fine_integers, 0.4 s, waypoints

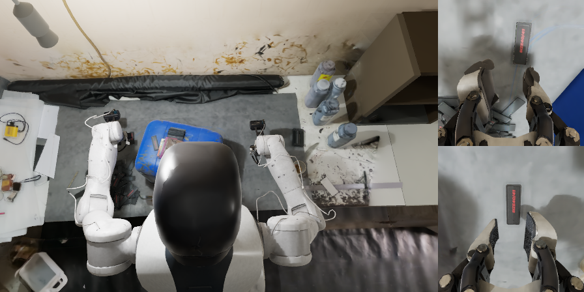R 421 -261 57, 28 3 -96, 7 -100 -1, 33. L 483 389 68, 25 4 -97, 18 -98 0, 33. Camera 11 -43 1351, 31 -2 -95, -3 -100 1
42073,-26099,5707,-30868,-1063,-4356,3262,48337,38932,6803,-30838,-2783,-3993,3344

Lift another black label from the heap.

39529,-26680,9294,-30948,-1237,-4432,3350,40479,46593,7261,-29345,-8776,-1428,3430
